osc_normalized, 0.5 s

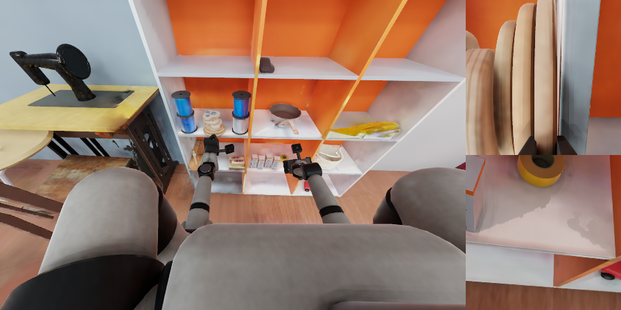R 586 -280 -119, 73 -14 -67, 2 -97 22, 89. L 664 157 5, 100 -3 0, 0 0 -100, 9. Base. Camera 61 58 489, 70 0 -72, 0 -100 1

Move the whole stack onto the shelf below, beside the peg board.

[0.000, 0.000, 0.000, 0.000, 0.000, 0.000, -0.97, -0.010, 0.003, 0.075, -0.002, 0.004, 0.001, 1.00, 0.000, 0.000, 0.000]
